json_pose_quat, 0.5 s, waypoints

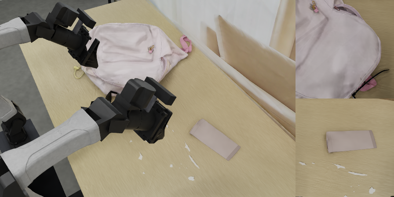R 335 -190 225, 75 5 -66, 9 -100 2, 26. L 331 223 213, 72 -3 -69, -1 -100 3, 74. Camera 12 -621 940, 38 57 -73, 83 -56 -1
{"right": {"position": [0.335, -0.190, 0.225], "rotation": [0.008, -0.910, -0.044, -0.413], "gripper": 0.026}, "left": {"position": [0.331, 0.223, 0.213], "rotation": [0.016, 0.920, 0.002, 0.392], "gripper": 0.074}}

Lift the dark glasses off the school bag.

{"right": {"position": [0.302, -0.097, 0.181], "rotation": [0.030, -0.916, -0.149, -0.371], "gripper": 0.034}, "left": {"position": [0.326, 0.232, 0.216], "rotation": [0.099, 0.916, -0.045, 0.386]}}
